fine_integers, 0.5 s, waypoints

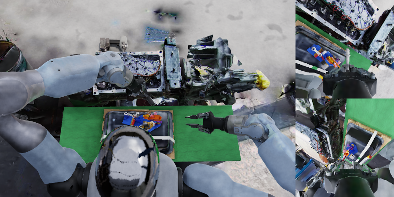R 278 -211 761, 21 79 -58, -84 -16 -51, 28. L 378 -19 791, 6 -43 -90, 57 -72 39, 11. Camera -28 -38 1726, 38 1 -92, 6 -100 1
27761,-21088,76058,-18578,11958,3565,2834,37765,-1891,79123,25631,8286,-1116,1070

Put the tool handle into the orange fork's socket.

27763,-21083,76057,-18577,11966,3561,2919,34023,-10005,75225,24243,14082,-6182,0
